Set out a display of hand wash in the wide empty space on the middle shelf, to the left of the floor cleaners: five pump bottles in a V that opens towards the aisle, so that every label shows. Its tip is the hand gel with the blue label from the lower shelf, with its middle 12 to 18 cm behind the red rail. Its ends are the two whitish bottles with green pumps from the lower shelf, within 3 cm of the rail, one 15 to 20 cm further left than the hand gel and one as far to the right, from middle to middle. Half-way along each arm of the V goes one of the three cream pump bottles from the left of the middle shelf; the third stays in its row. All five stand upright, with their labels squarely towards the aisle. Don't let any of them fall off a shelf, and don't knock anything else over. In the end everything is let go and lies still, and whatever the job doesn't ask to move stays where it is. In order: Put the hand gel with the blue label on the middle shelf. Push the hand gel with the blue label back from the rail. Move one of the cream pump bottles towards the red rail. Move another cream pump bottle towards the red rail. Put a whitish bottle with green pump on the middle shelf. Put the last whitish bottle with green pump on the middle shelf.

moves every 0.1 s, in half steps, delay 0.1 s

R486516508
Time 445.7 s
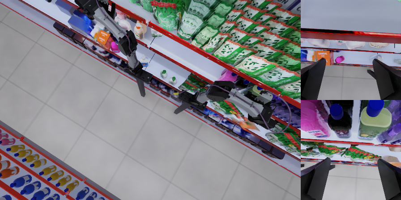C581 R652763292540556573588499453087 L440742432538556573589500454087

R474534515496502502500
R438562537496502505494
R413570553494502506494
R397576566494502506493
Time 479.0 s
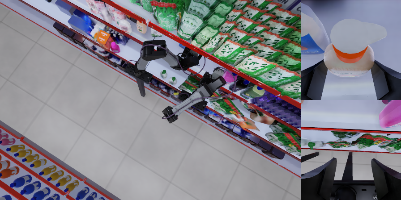C581 R599790327535572560587498451064 L582802388552536578583499445077

L495496512504492500490
L494496510504492500490
L494496510504492500490
L495496507504494503490
L497496506
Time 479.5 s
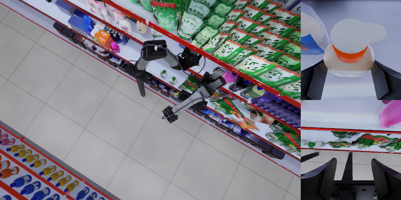C581 R599790327535572560587498451064 L581802388551535579585498447077

L496496505
L496498502
L496498502
hold
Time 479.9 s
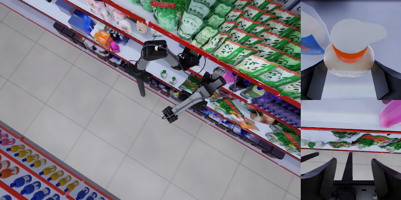C581 R599790327535572560587498451064 L581802389549534580585499448077

hold
hold
hold
L500498500500500500514
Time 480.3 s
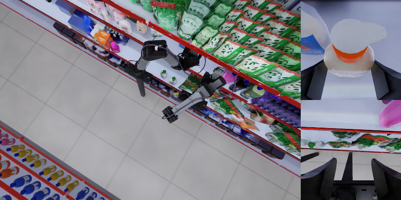C581 R599790327535572560587498451064 L581802389549534580585500448077

L498498501500500500511
L488500495500498500509
L483498489
L467500466497504499500
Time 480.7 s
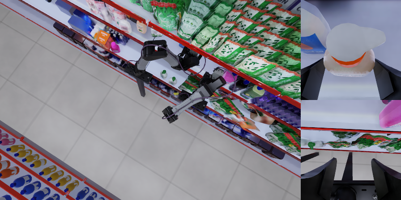C581 R599790327535572560587498451064 L580802389547535581586503449086

L452504446494510501500
L417506452487524509500
L390506474480534513500
L373506513475536514500
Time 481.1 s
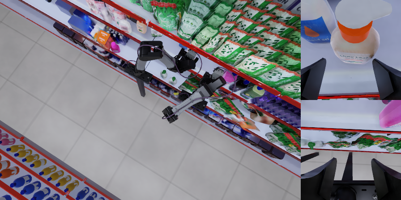C581 R599790327535572560587498451064 L568803384550540577582506443086

L373510538475538514500
L380516555480534509500
L385520557483534507500
L394516556487532501500
